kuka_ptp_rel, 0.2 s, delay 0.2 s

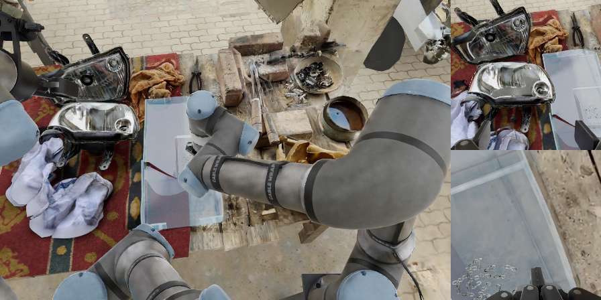R joints -36 -111 -111 -48 89 69, 431 56 36, 2 -1 -100, -25 -97 1, 2. L joints -45 -54 -110 -85 70 42, 377 363 429, 49 0 -87, -2 -100 -1, 88. Camera -38 17 923, 50 -2 -87, -1 -100 2

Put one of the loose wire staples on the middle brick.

R: PTP_REL {A1 -0.01, A2 0.09, A3 0.01, A4 -0.09, A5 0.00, A6 -0.02}
R: GRIP(0.3)
